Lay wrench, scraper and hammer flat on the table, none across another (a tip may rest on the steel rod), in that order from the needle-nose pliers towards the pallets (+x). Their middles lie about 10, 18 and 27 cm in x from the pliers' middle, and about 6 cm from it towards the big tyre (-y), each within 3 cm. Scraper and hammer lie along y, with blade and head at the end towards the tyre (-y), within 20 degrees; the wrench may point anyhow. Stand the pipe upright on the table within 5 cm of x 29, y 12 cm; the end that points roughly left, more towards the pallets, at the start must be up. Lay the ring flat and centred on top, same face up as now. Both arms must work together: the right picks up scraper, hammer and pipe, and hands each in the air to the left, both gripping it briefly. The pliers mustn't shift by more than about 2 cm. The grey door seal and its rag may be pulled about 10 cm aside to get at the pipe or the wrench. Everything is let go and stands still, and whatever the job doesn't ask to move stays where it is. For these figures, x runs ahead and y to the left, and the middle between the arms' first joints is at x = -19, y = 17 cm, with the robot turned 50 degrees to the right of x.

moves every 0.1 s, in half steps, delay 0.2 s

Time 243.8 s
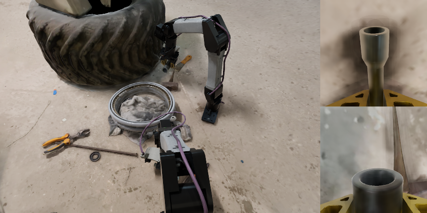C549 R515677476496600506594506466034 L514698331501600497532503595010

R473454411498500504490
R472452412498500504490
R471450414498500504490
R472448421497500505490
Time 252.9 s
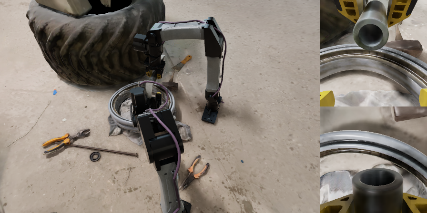C549 R497668443497600501597503476034 L494671418519529594598496481072

L495452515522510509500
L496454512521508508500
L496458512519508507500
L495458511517508506500
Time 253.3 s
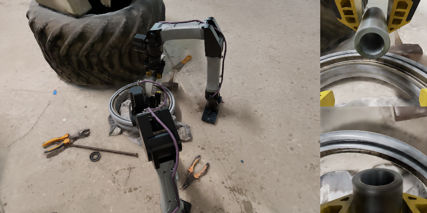C549 R497668443497600500597503476034 L493670420522527594598498478072

L495460511517508506500
L496464509515506505500
L497474505512504504500
L501488503505502503500
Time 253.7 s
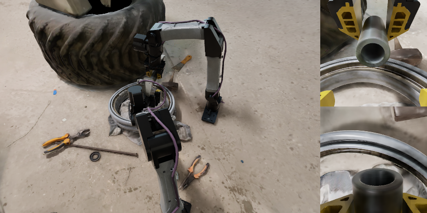C549 R497668443497600500597503476034 L493667421523523595597500476072

hold
hold
hold
L500504500
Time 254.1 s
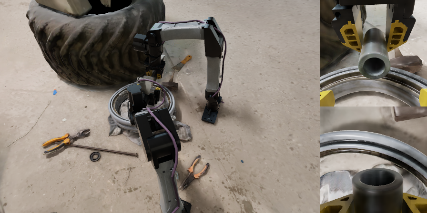C549 R497668443497600501597503476034 L493664421525519595597503474072

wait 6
L501502512
L505502522
L506504532
L510506534
L514510534
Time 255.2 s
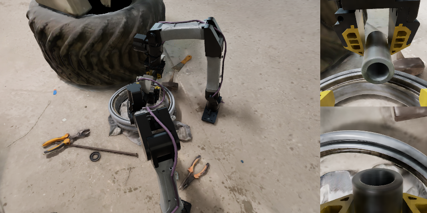C549 R497668443497600501597503476034 L492663423524518595597504475072

L519510534
L513508522
L513508520
L511508519
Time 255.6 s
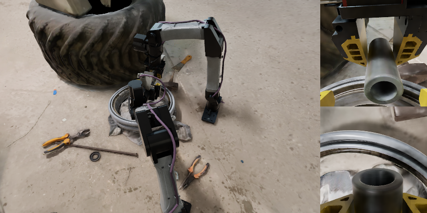C549 R497668443497600501597503476034 L493663429524518595597504475072

L512508521
L513510515
L512510512
L511510514
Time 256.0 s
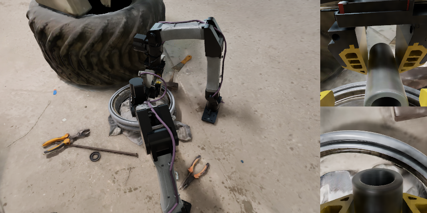C549 R497668443497600501597503476034 L494663432524518595597505475072

L511508519
L513508520
L512508512
L511508505
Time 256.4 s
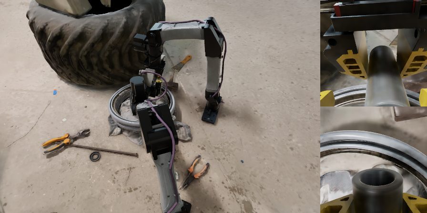C549 R497668443497600501597503476034 L494663434524518595597505475072

L508508502
L508506502
L508506502
L508506502
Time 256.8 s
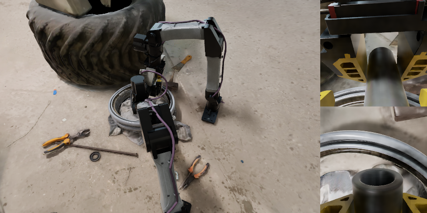C549 R497669443497600501597503476034 L494664435524519595597505475072

L508506502497500496460
L506504501499500497460
L502502501499500497460
L496502500500498500466
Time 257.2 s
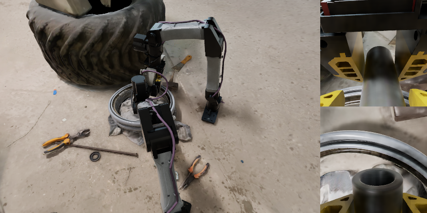C549 R497668443497600501597503476034 L495664435524520595597503475044

L496502500500498500467
L496502500500498500467
hold
hold
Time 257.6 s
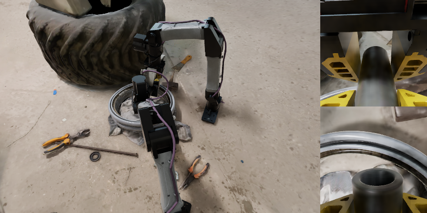C549 R497669443497600501597503476034 L496664435524520595597503474034

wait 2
R503500499498500499523
R503500499498500499523
R503500499498500499522
L503480499506502501490
L506452501513506504490
L506444501518506504490
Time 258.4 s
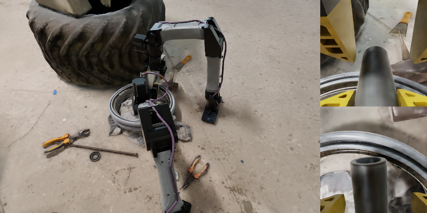C549 R498669443498600501597502476056 L495672435522526594597499477034

L508446502518506504490
R499480511 L502442474515506505490
R504462520 L493444447512504504490
R506450528 L484450425504502502490
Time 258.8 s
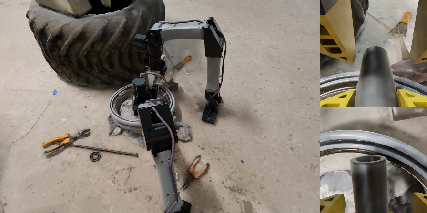C549 R498668442498600500597502476056 L495671435522525594597500477034

R513450533 L468450420501498503490
R526468537499502497500 L457458421494496504490
R534482539500504496500 L455472420485494504490
R540498545500506496500 L460488418477494502490
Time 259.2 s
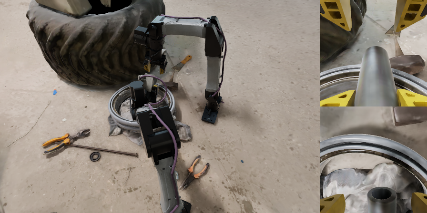C549 R498661446495600501597505476056 L493665425523524594597499477034

R541502547501506498500 L465506413469494500490
R543506548502506501513 L467518410463496497490
R546506547501504503513 L467524410462496497490
R543502548504504506507 L467528405460496496490
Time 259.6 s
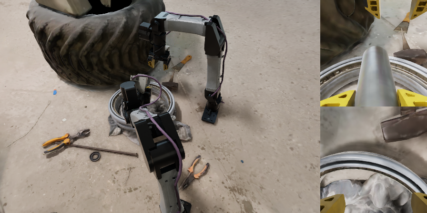C549 R504662453499600499596501471059 L486658413517530594598500482034

R538500550505504507500 L469530404460496496490
R538502550505504507500 L473530402459496493490
R535502551505504507500 L476530401459496493490
R537504552504504506500 L478528400459498493490
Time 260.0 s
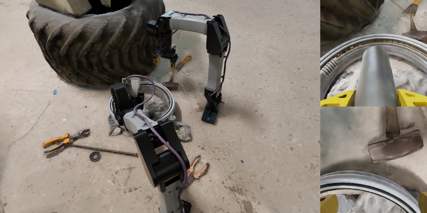C549 R512663461499600499594500467069 L478657401512542590599498488034

R536502554505504507500 L478524400460498491490
R533502554505504507500 L477516402462498492490
R531504554506504505500 L476506405463496493490
R528504556504504504500 L476500405463498493490
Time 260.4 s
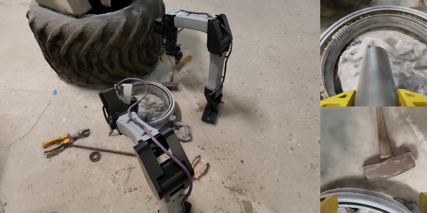C549 R518665469498600499593501463069 L472660388509556583600495493034

R527508558504504504500 L476500403463496493490
R525512562 L476506399463496493490
R521514566503504504500 L480512396462496492490
R517512569504504504500 L483518395460496491490
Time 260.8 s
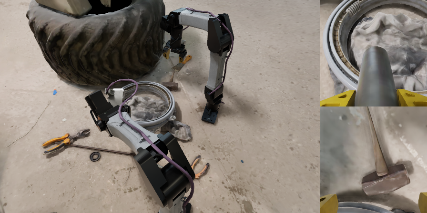C549 R524666477497600500591503459069 L465658376505566575600494498034

R516508571504504504500 L484520396460496491490
R519506570506504505500 L486526397461496489490
R519506570506504505500 L487530395460496487490
R521508571504506504500 L487534395460496487490
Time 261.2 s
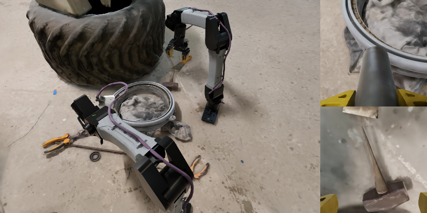C549 R529668486497600499590502456069 L457659364501575566600495504034

R521510571505506503500 L489536396461498485490
R521510571505506503500 L491542397460498482490
R522510569505506503500 L493548398458496481490
R523510571505506503500 L492552395457496479490
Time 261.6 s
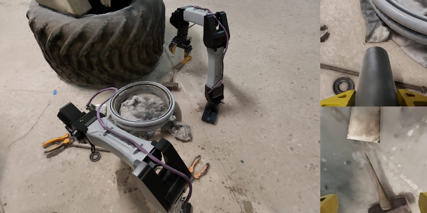C549 R533670495496600500588503452069 L451660351496583556599498510034

R526510573505506503500 L493552394455496478490
R525512571504506502500 L496548395458496477490
R526512569503506504500 L496546395458496477490
R527512567503506504500 L499546394459496475490
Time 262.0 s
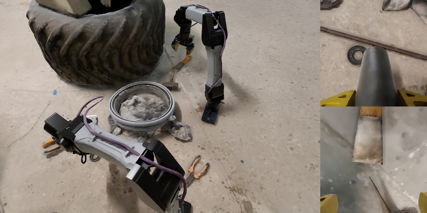C549 R537672505496600501586504449069 L444663338493590544599500516034

R528512561501506503500 L502544396459496475490
R528512561502506501500 L503546394457494474490
R528512561502506501500 L506544394458494472490
R529514559502506501500 L507542396459494471490
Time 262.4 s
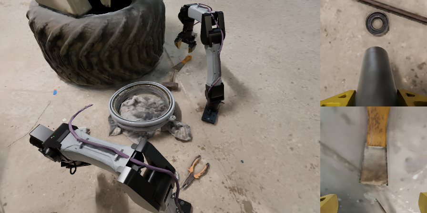C549 R542674515495600502583506445069 L436667326491595531598503521034

R530518557499508502500 L506544394459494471490
R529524554497508501500 L510546395461494471490
R525526548497506501500 L515546402461496470490
R519536534494504499500 L525550419468498471490
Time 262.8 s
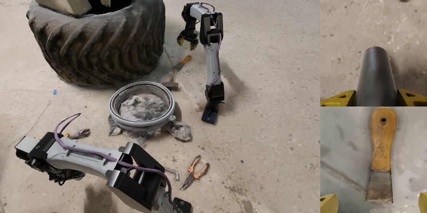C549 R546676524495600504581506442069 L430670313489598517596506526034

R513542520492502498500 L530552435472500471490
R507534513494502499500 L538546450478500471490
R505522507 L543550463481502471490
R505510507 L549556469484502470490
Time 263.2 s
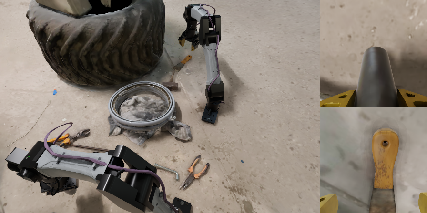C549 R549681529495600501580504440069 L426674304489599507595508529034

R504504509 L553562470485502468490
R504504509 L554556473487502467490
R504504509 L551552474486500469490
R504504509 L551550474488500470490
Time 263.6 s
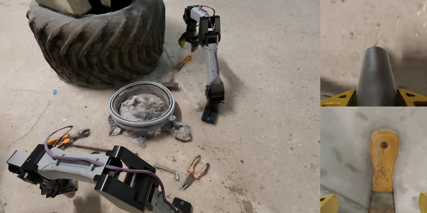C549 R549682529496600499580503440069 L425677303489599505595509528034

R505506507 L554550473488500470490
R504506506 L555550474486500469490
R501504503 L554548473486500469490
R498502504 L554544473486500469490
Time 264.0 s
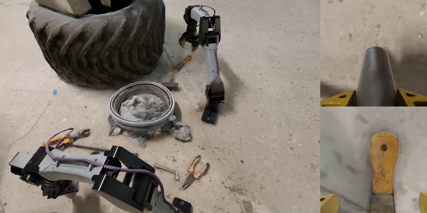C549 R549682530496600500580503440069 L425680303489599505596510528034

L554542473487500467490
L555538474487500467490
L555536474487500467490
L555534474487500467490
